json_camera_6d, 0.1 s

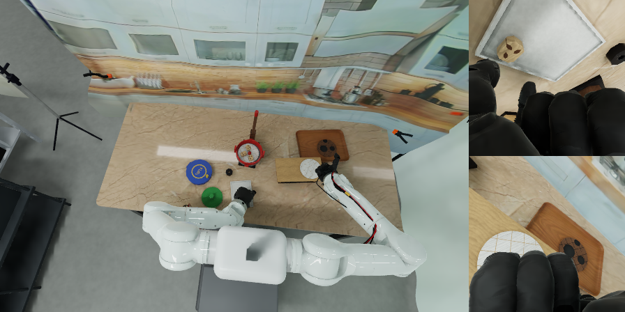R 447 14 1232, -3 -91 41, 2 -41 -91, 89, tips -67 -87 183, -54 -211 202, -24 -119 108, -11 -113 98, 0 -120 88. L 71 227 1290, 11 42 90, 18 -90 40, 32, tips -45 131 201, -35 166 195, -32 128 106, -16 126 95, -5 130 83. Camera 1332, 1 -40 -92
{"right": {"position": [0.447, 0.014, 1.232], "rotation": [-0.999, 0.020, -0.029, 0.018, -0.414, -0.910], "gripper": 0.089, "thumb": [-0.067, -0.087, 0.183], "index": [-0.054, -0.211, 0.202], "middle": [-0.024, -0.119, 0.108], "ring": [-0.011, -0.113, 0.098], "little": [0.000, -0.120, 0.088]}, "left": {"position": [0.071, 0.227, 1.290], "rotation": [-0.977, -0.119, 0.177, 0.181, -0.900, 0.395], "gripper": 0.032, "thumb": [-0.045, 0.131, 0.201], "index": [-0.035, 0.166, 0.195], "middle": [-0.032, 0.128, 0.106], "ring": [-0.016, 0.126, 0.095], "little": [-0.005, 0.130, 0.083]}}

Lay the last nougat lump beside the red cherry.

{"right": {"position": [0.446, 0.014, 1.232], "rotation": [-0.999, 0.020, -0.030, 0.019, -0.414, -0.910], "gripper": 0.090, "thumb": [-0.066, -0.087, 0.183], "index": [-0.053, -0.211, 0.202], "middle": [-0.024, -0.119, 0.108], "ring": [-0.011, -0.113, 0.098], "little": [0.000, -0.120, 0.088]}, "left": {"position": [0.071, 0.232, 1.297], "rotation": [-0.978, -0.109, 0.176, 0.172, -0.901, 0.399], "gripper": 0.035, "thumb": [-0.045, 0.131, 0.201], "index": [-0.035, 0.166, 0.195], "middle": [-0.032, 0.128, 0.106], "ring": [-0.016, 0.126, 0.095], "little": [-0.005, 0.130, 0.083]}}
